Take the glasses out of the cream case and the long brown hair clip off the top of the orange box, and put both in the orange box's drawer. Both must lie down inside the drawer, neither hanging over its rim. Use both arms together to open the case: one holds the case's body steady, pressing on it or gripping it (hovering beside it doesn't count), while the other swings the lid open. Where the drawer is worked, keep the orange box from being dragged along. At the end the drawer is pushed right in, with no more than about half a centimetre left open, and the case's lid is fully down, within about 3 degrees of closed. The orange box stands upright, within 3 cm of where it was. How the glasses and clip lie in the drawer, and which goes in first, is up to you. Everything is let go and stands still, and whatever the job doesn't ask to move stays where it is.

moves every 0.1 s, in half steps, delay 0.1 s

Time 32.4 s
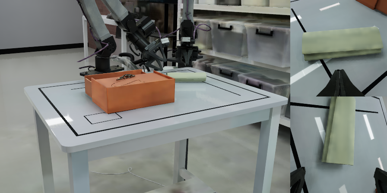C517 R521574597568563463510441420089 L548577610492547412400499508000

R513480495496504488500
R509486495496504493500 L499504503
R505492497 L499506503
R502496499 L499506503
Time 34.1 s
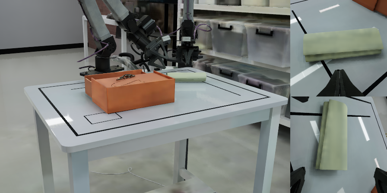C517 R523572595570558459505438421089 L549578610492546412400499509000

R537532501 L513512461
R533520498503496494500 L509498457491504500500
R529508496504496491500 L508496455491504500500
R521500498504494491500 L506494460491504500500
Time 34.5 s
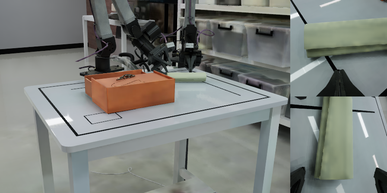C517 R527578594568559456505437422089 L551583608493550413400499508000

R511500503503494494500 L505498463493502499500
R504504500504494498500 L504498469493502499500
R500508496502494499500 L505498470493502499500
R499508489 L504494473491502500500
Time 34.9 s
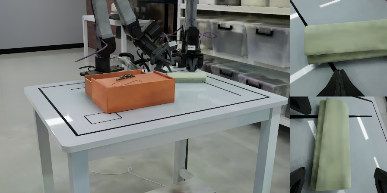C517 R530577593570557457502438421089 L553585604492549413400499509000

R499508489 L503492476491502500500
R500508491501494502500 L500488479491502500500
R502506490501494502500 L499486480493502499500
R500506491501494502500 L498484483493502499500
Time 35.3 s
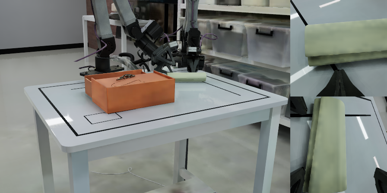C517 R530577590570557457501438421089 L554587603492549413400499509000

R498504492501494502500 L498486483493502499500
R496504497503492501500 L499488485494500501500
R496504502502492499500 L499488485494500501500
R495504503502494499500 L500490487
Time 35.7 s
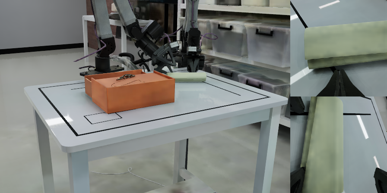C517 R531577589570558457502438421089 L554586602491549413400500510000

R495502503 L501494493
R495504503 L501498497
R495504503
R496502502
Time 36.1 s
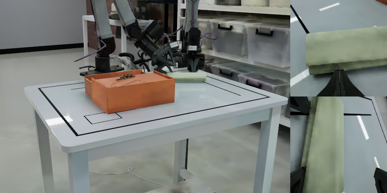C517 R531577589570558458503439421089 L554585601491546412400500510000

hold
hold
hold
hold
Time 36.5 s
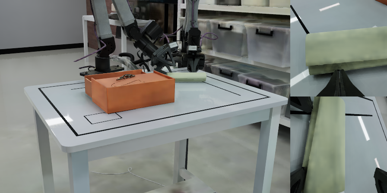C517 R530578589571558459504439421089 L554585600491546412400500510000

hold
R499496498 L498502496
R499494498 L499502494
R499494494 L500504491
R499498489 L500504491
R497502490 L501506493
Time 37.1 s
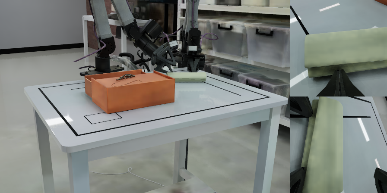C517 R531576588572557459503439421089 L554585599491546412400500510000

R495506496 L500506496
R496498497 L501506497
R496490493 L501504497
R497482490 L500502496
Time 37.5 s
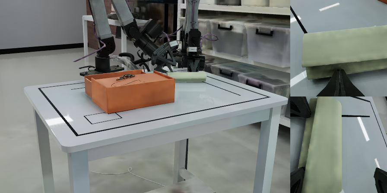C517 R531576587572557459503439421089 L554586599491546412400500510000

R496482488 L500502496
R499484489498498505500
R501484488498498505500
R503480489 L502504499
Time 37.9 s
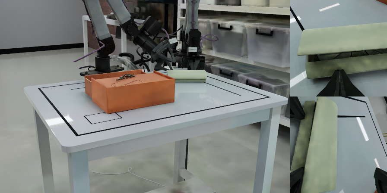C517 R530573585572556459502439421089 L554586598491546412400500510000

R506476490
R507482496 L501502497
R507490501 L501502497
R506496503
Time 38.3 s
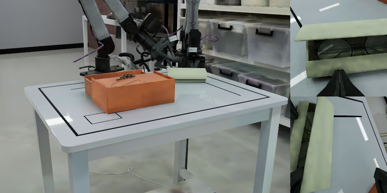C517 R530570583572556459502439421089 L554586598491546412400500510000

R506494503
R508492502
R508492502
R508492502
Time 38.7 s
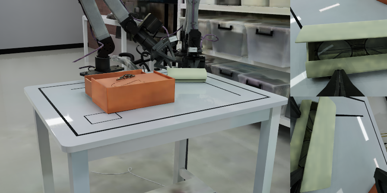C517 R530570583571557459504439421089 L554586597491546412400500510000

R504496500
hold
hold
hold
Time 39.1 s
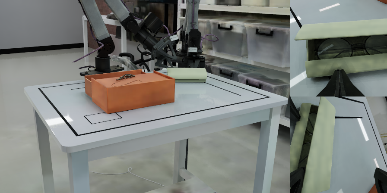C517 R530569583571557459504439421089 L554586597491546412400500510000

hold
R501502497 L494490506
R500506496 L488478511
R499508494 L473472510
R501510493 L462464505
R500506496 L449464502
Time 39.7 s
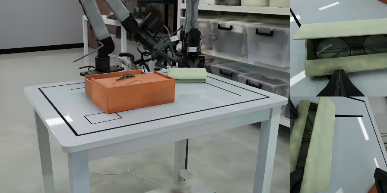C517 R530570582570558459504439421089 L553586598491547412400499510000

R499506498 L451470501
R498504501 L471476484
R496506500 L489476467497494499500
R496506500 L501478456496494500500
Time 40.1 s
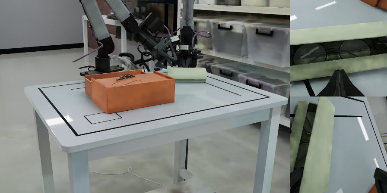C517 R531570582571558459504439421089 L544584598488548413401499513000

R496506500 L506488456497494499500
R496506500 L507502476
R496506500 L508512494505496497500
R497504499 L506510503506496499500
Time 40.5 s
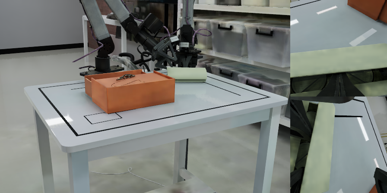C517 R531570582571557459504439421089 L543580590489545411401499512000

L506506503
L506510503
L505516504
L504524507
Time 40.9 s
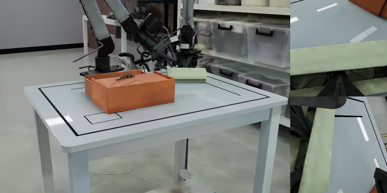C517 R530571582571557459504439421089 L544581591489547412401499512000

L504526507
L503526510
L505526513
R501490493 L504526516508498498500
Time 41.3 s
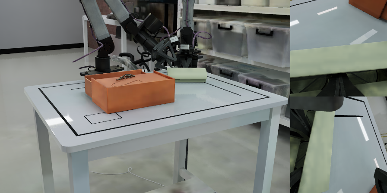C517 R530571582571557459504439421089 L544582590490543410401499511000

R499478485 L504526516508498498500
R500470475 L504526516508498498500
R504466473 L504526516508498498500
R507470471 L504526516508498498500
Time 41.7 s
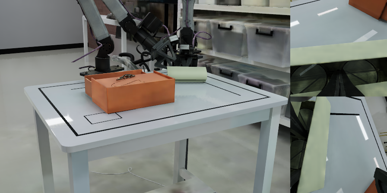C517 R530569579571557458503439421089 L544582589490543410401499511000

R507474471 L504526516510498497500
R509478470 L503524514510498497500
R511478469500494500500 L502522512511498499500
R512480484500492500500 L502522512509498500500
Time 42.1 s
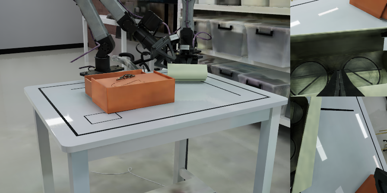C517 R529567572569558457502439421089 L544583590491543410401500510000

R514478497501492497500 L500518509506500499500
R514478501498494496500 L500492516506500499500
R514478501 L501468522506500499500
R513466516 L501454570506502499500
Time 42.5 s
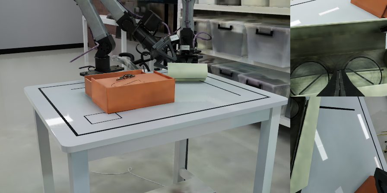C517 R529568570570559459505440420089 L545583591491544410400500509000

R513454529 L496442607
R509448538 L491432627495506503500
R502456542 L484400610480508504500
R493466538501508502500 L486394546470506507500
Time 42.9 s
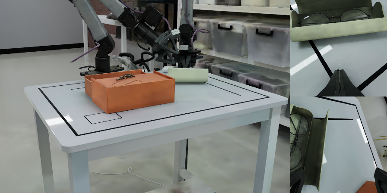C517 R531562574573557461506439421089 L546586612493558419401501510000

R489470535502510504500 L486408499468502508500
R506494528523514531477 L487428466472502508500
R522520520545518555477 L487436466474502507500
R535542520565526574465 L487434464472502508500
